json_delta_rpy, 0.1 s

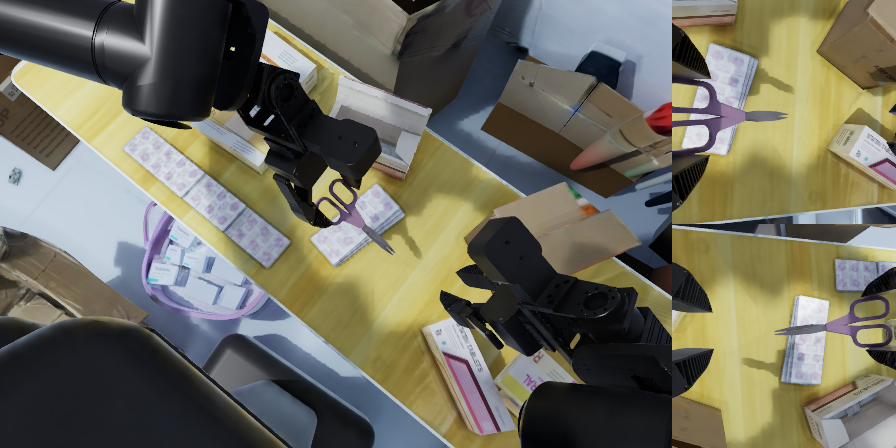R 335 -133 164, 6 44 -89, 99 -16 -1, 30. L 357 70 141, -2 -44 -90, -100 5 0, 63. Camera 177 -41 756, 23 15 -96, 54 -84 0

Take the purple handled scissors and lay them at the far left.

{"right": {"position": {"x": -2.1, "y": -7.1, "z": 6.5}, "rotation": {"roll": -0.4, "pitch": 0.3, "yaw": -0.2}, "grip": 0.32}, "left": {"position": {"x": -0.4, "y": 25.6, "z": 10.6}, "rotation": {"roll": -1.6, "pitch": -0.5, "yaw": 4.0}, "grip": 0.52}}
